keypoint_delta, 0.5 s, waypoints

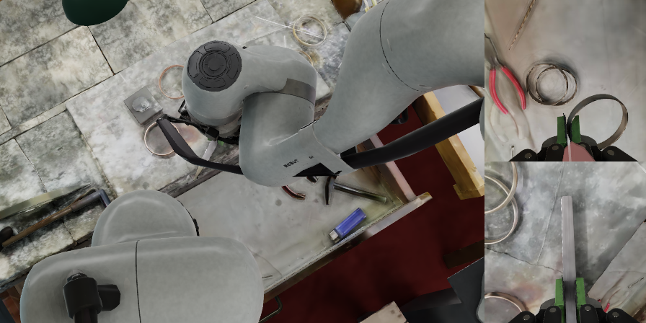R -41 1250 341, -2 100 2, 89 2 -46, 12. L -120 1377 162, -4 99 10, -34 -11 93, 6. Camera 1275, 0 97 23, 100 0 0

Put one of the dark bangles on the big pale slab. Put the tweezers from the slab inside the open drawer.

R523479481511500490494499509 L500404487503500498498499508
